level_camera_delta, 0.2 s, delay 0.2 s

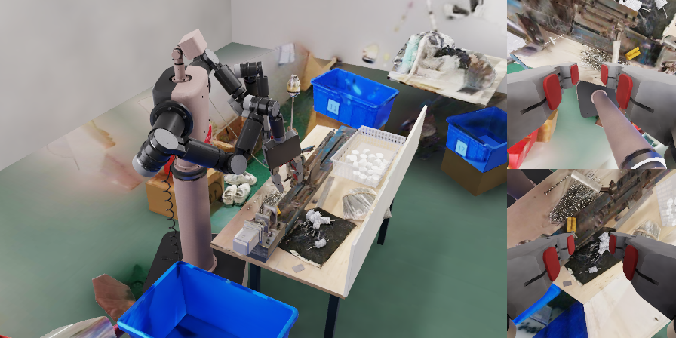R 151 1121 1528, 19 96 22, 88 -26 39, 74. L 83 1137 1767, 13 98 -16, -24 -13 -96, 49. Camera 1346, 0 56 83, 100 0 0

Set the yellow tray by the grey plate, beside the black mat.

R450604543490501516501 L500500500500500500506
